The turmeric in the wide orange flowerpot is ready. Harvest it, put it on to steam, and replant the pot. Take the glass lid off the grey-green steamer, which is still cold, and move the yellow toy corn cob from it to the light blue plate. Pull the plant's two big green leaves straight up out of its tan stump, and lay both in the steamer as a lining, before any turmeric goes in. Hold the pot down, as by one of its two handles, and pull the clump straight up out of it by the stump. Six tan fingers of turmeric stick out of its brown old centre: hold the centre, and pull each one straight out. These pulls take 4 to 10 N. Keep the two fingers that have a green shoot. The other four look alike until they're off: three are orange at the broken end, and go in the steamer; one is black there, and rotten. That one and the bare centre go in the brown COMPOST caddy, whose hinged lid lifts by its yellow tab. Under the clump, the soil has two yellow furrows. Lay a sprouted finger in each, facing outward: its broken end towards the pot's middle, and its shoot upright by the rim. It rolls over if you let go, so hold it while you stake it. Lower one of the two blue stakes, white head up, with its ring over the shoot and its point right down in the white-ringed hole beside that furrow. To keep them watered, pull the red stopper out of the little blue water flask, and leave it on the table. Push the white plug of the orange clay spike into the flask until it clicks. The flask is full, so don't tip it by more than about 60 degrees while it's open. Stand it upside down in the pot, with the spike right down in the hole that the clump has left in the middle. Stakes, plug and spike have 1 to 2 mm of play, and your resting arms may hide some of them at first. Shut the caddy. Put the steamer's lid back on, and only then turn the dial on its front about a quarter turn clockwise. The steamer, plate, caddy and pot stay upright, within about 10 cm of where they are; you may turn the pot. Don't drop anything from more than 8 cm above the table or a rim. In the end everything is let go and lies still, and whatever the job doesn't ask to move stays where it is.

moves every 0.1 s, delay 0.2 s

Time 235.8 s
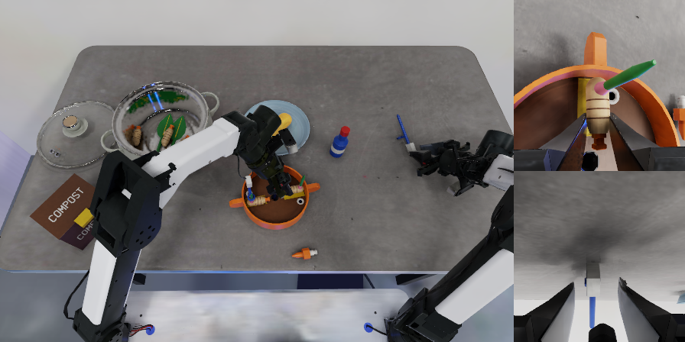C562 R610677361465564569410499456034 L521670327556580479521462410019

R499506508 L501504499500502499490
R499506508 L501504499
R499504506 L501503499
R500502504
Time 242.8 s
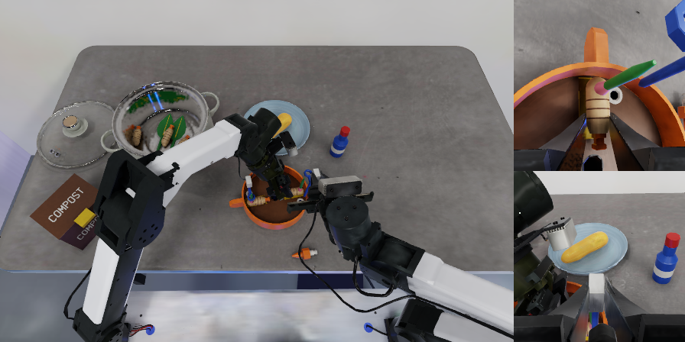C562 R531640325481538590598510517011 L521672326556580477518462409019

R495498498504498497490
R495498498504499497490
R496498499503499498490
R499496501
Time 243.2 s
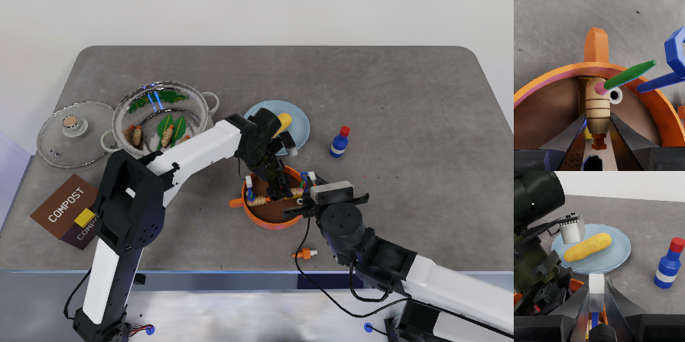C562 R529641323480536591598505520012 L521672326556580477518462409019

R500496501
R500496501
R500497501
R500497501
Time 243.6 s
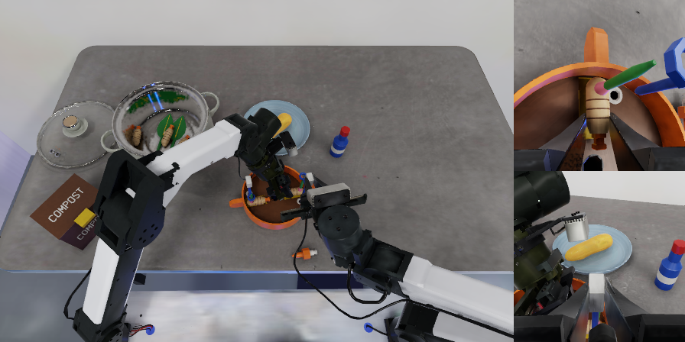C562 R528641323480535591598502521012 L521672326556580477518462409019

R500497501
hold
hold
hold
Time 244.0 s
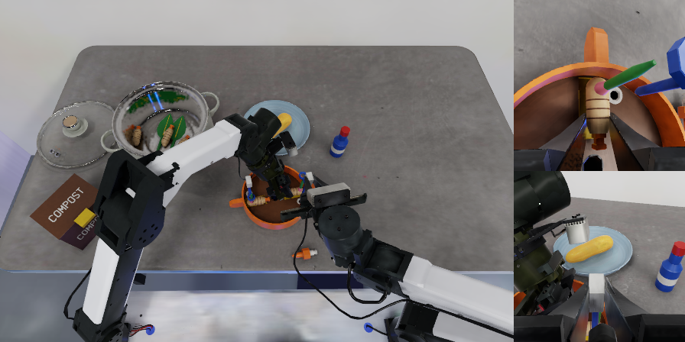C562 R528641323479535592598502521012 L521672326556580477518462409019

R500500500501503500490
R500500500501505500490
R500501500501510500490
R500502500500514500490
R501506499500515500490
R502508499500515500490
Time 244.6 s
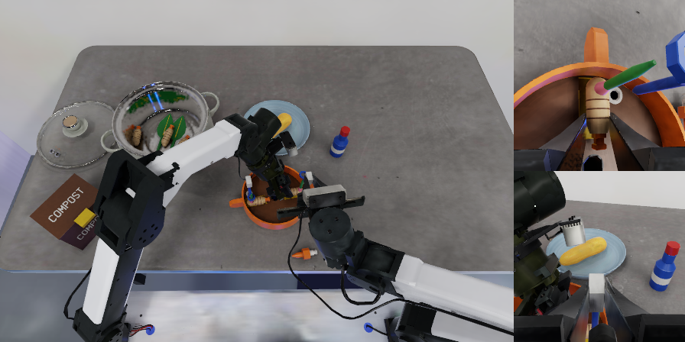C562 R527641323488533593599501513012 L521672326556580477518462409019

R502511499500510500490
R502512499500506500490
R502514499500501501490
R501516499501498501490
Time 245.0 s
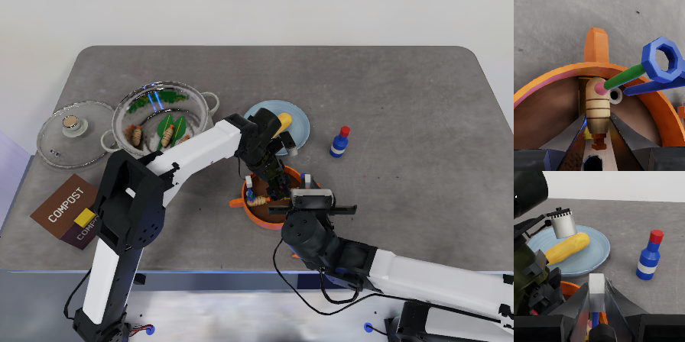C562 R527644323502534594600499498012 L521672326556580477518462409019

R499515500500497501490
R499512501500497500490
R500510500
R500507500
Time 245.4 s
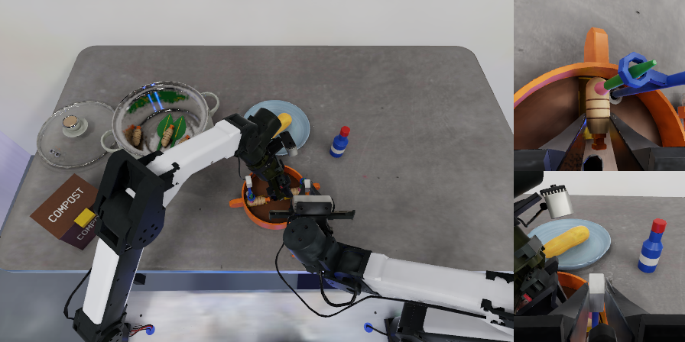C562 R528650323501533594600501499012 L521672326556580477518462409019

R500507500500498499490
R500508500499497499490
R500508500
R500508500
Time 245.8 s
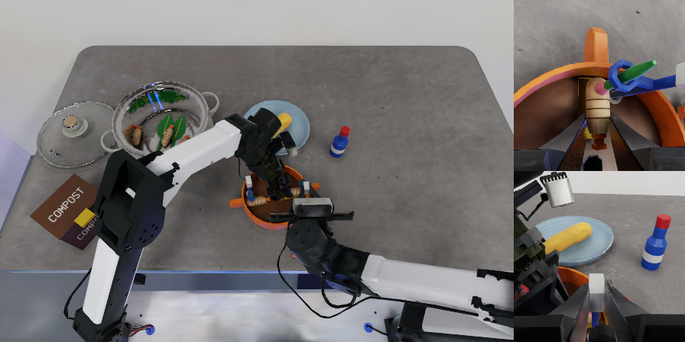C562 R528652323499533595600500501012 L521672326556580477518462409019

R500507500500498500490
R500505500
R500503500
R500503499
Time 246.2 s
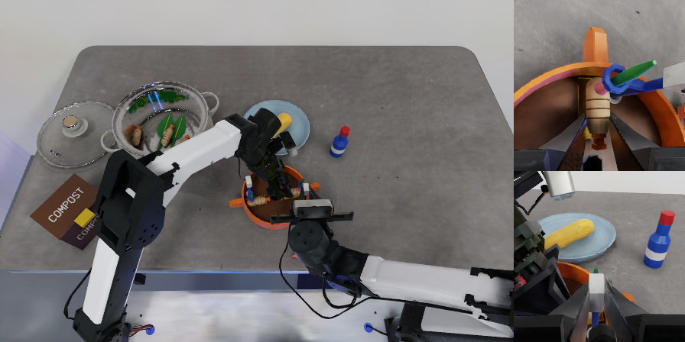C562 R528654323497532595600501503012 L521672326556580477518462409019

R500503499
R500503499
R500503499
R500503499
R500503499
R500503499
R500503499
R500502500
hold
R500501499499500499514 L500500500499500500514
R500501499499500499513 L500500500499500500512
R500500500500500500510 L500500499500500500510
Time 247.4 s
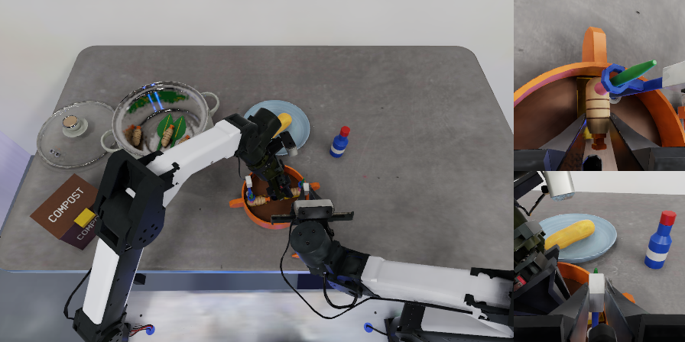C562 R528654323496532595600501504012 L521672326556580477518462409019

R499495502502501502500
R499495502
R500496501
R500493497 L498495502
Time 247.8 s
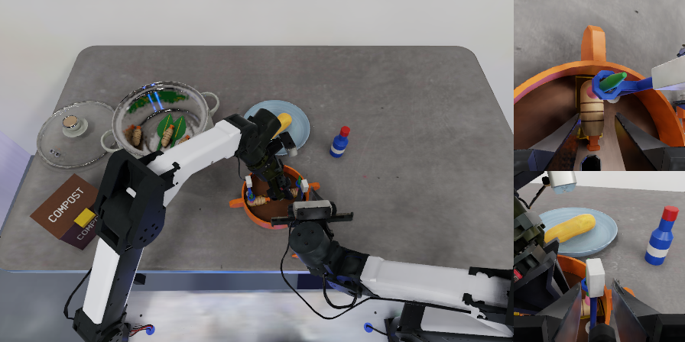C562 R528656323496534594600499505023 L521672326556579476518461410029

R500492493 L496491503
R501487488 L493480505502500497500
R503483484498500499500 L491472507503499495500
R507477488495500498500 L492464508504499490500
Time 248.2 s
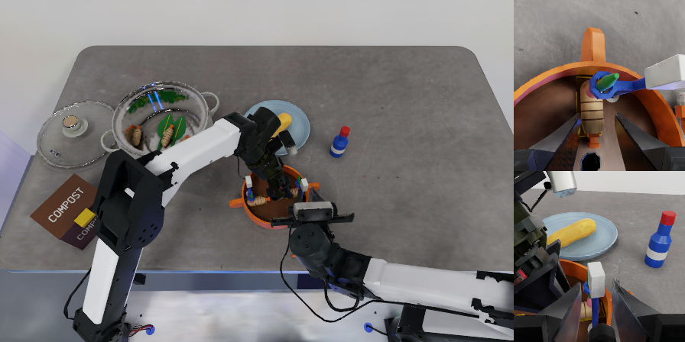C562 R527653322496533594600500505023 L521671326556580477518461410029

R511477494492499497500 L494460506505499487500
R514483507487496496500 L497463504508499483500
R517489517483494495500 L500466501510499481500
R517497523480492494500 L502474498510499480500
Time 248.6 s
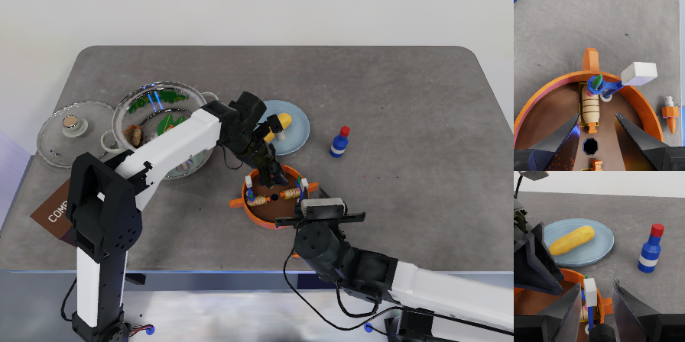C562 R529643318495536593600501505023 L517659330563575483517465408029

R516503525479491493500 L501479496510499479500
R516508525479490494500 L500481494511500479500
R516510525479490494500 L500480494512500479500
R515510525480490495500 L501479493512501479500
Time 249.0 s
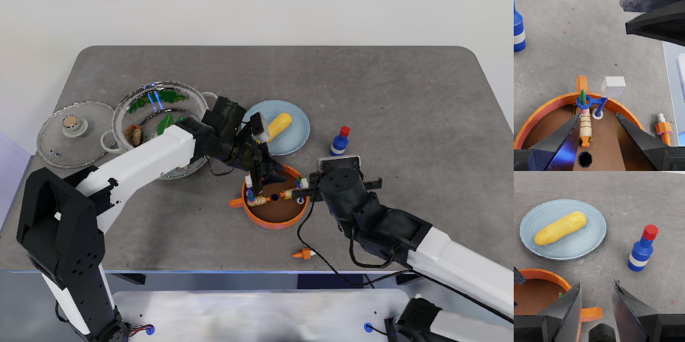C562 R537640329492558581599498511023 L516650328581558494511475404029

R515509525480491495500 L500480493512502480500
R516509525480491496500 L499480492513503480500
R517508525480491496500 L498479491514504481500
R517509524480491496500 L498479490514505481500
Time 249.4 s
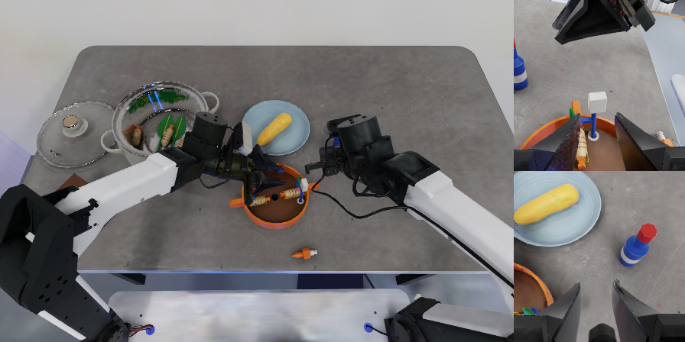C562 R542643339490576565598495520023 L516645325591540500506485401029

R517509523479491496500 L497479490514505482500
R510507511486493498500 L498485494509503488500
R509507507487494498500 L498486496508502490500
R508504512487494498500 L498489495506502492500
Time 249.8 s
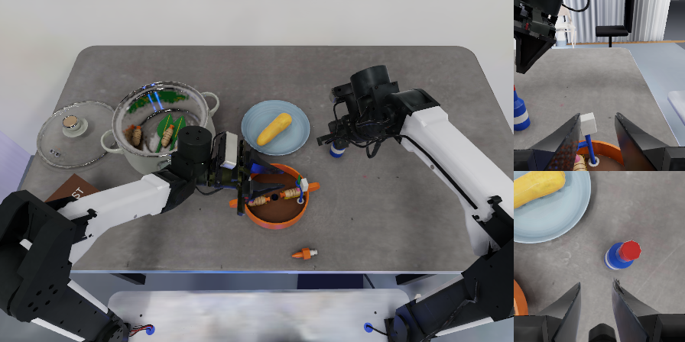C562 R550645352490590542595496530023 L515639320598518500499503400029

R511506514487495498500 L498490495506503492500
R507506504491496499500 L499494497504502495500
R505505502492497499500 L499497498502501497500
R504503505493497500500 L499498498501500498500
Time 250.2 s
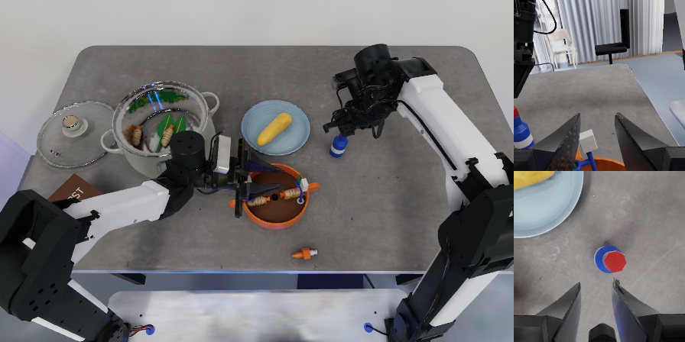C562 R553646358491595529594498535023 L514636319600508498497512401029

R505504506492497500500 L499499498501501498500
R505504504493498500500 L499499498
R503504502494498500500 L499499498501501498500
R502503500495498500500
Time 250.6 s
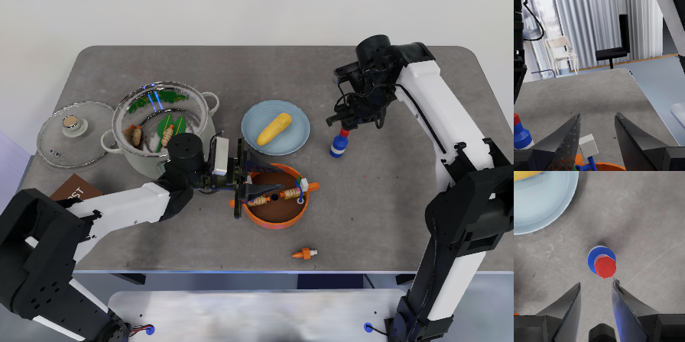C562 R555647361492597522593499538023 L514635318600505498497514401029

R502503501495498500500
R503504502494498500500
R503505502494498500500
R501504499496499501500
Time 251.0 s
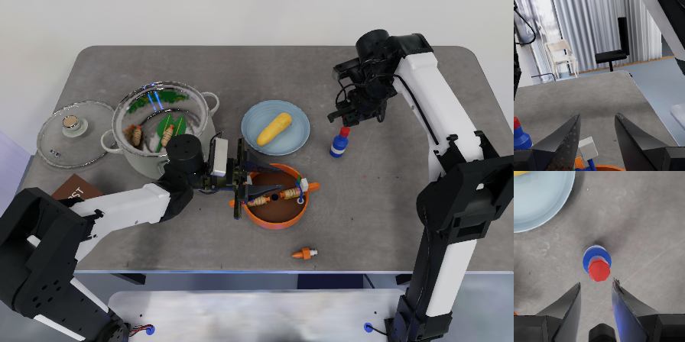C562 R556647363493598518592499539023 L514634318600504497496515401029

R500503497497499501500
R499502497
R499502498
R499502498
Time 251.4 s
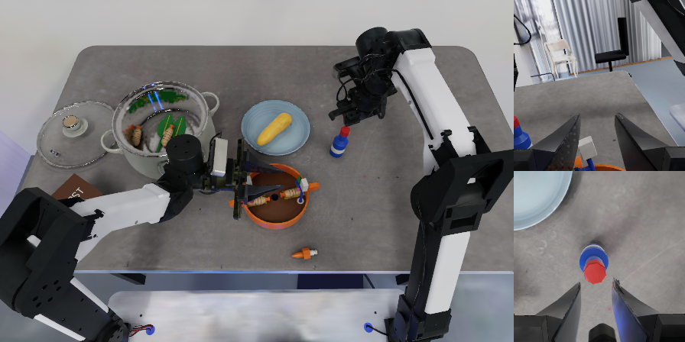C562 R557648363494599515591500540023 L514635318600504497496515401029

R499502498
R500502499
hold
hold
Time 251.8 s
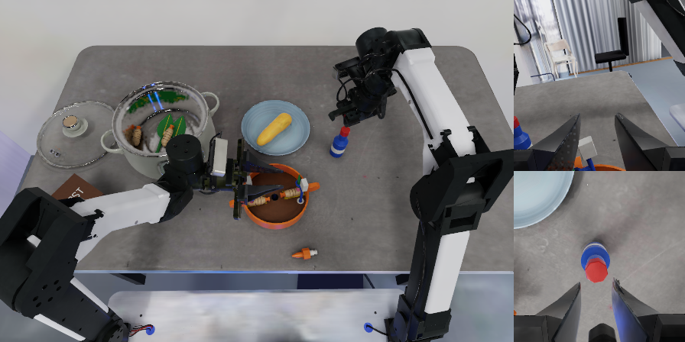C562 R557648363493599514591501541023 L514635318600504497496515401029

hold
hold
R500500500500500500519
R500500500500500500519
R500500500500500500510
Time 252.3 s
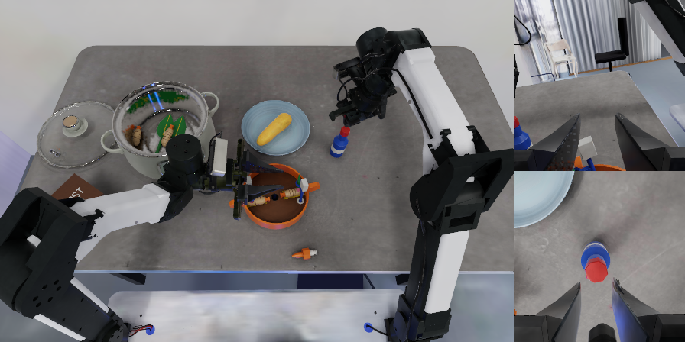C562 R557648363493599513591501541023 L514635318600504497496515401029

hold
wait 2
R500503500
R500506501
R499512503
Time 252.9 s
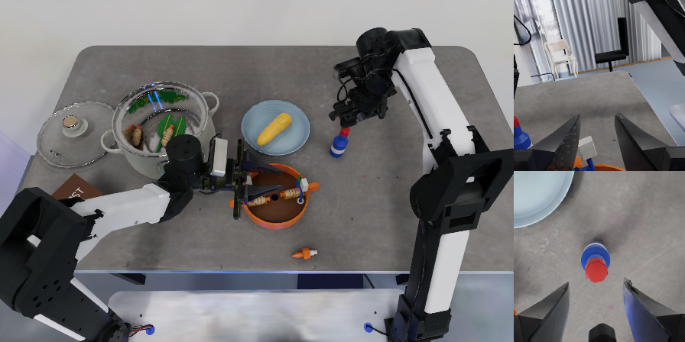C562 R557648363493599513591501541042 L514635318600504497496515401029

R499515504
R499512504
R498509504
R498508504502500501500
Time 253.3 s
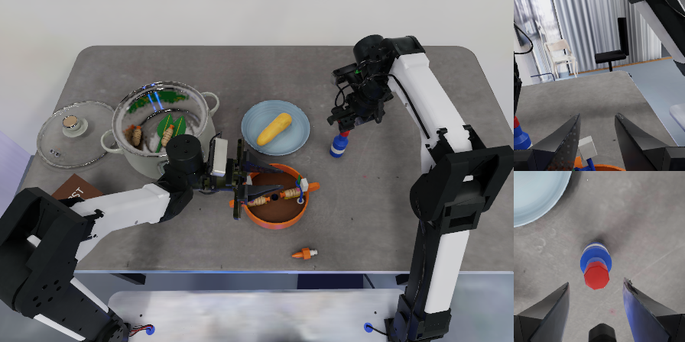C562 R557653363493599512591502541042 L514635318600504497496515401029

R498509503
R499507503
R499505503
R499506503
